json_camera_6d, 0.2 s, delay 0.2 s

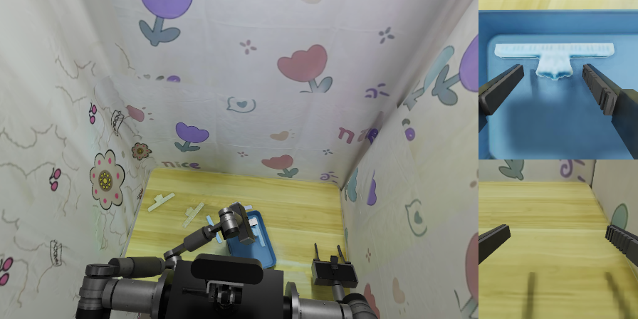R 380 378 1239, 6 -54 84, 100 8 -2, 92. L 60 322 1302, 36 42 83, 28 81 -52, 58. Camera 1310, 2 -55 -84
{"right": {"position": [0.380, 0.378, 1.239], "rotation": [0.056, -0.837, -0.545, 0.996, 0.081, -0.022], "gripper": 0.092}, "left": {"position": [0.060, 0.322, 1.302], "rotation": [0.891, -0.419, -0.175, 0.277, 0.807, -0.522], "gripper": 0.058}}

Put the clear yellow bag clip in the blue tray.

{"right": {"position": [0.380, 0.378, 1.239], "rotation": [0.058, -0.836, -0.545, 0.996, 0.082, -0.021], "gripper": 0.092}, "left": {"position": [-0.011, 0.285, 1.292], "rotation": [0.958, -0.200, -0.207, 0.056, 0.835, -0.547], "gripper": 0.065}}
